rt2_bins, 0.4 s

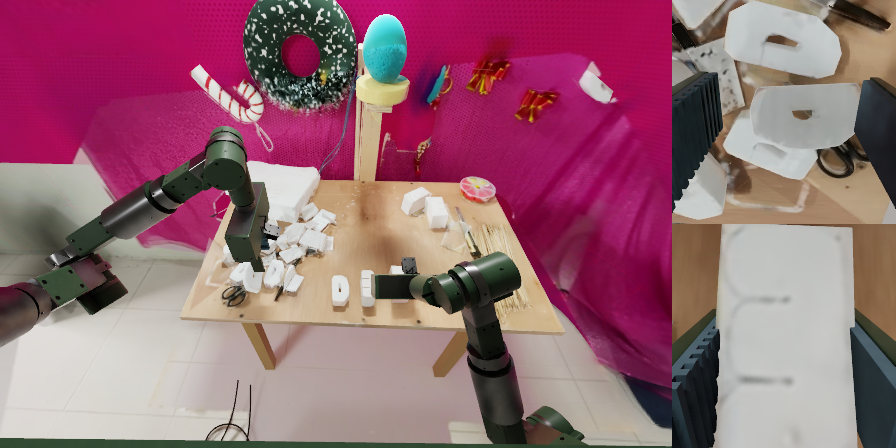R 506 -141 43, 58 0 -81, 0 -100 0, 37. L 545 176 89, 0 0 -100, -100 -1 0, 56. Base. Head 0 46. Camera 142 2 608, 70 1 -72, 1 -100 0

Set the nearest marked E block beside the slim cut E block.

0 128 128 128 128 128 128 24 128 128 128 128 128 128 88 128 128 128 128 128
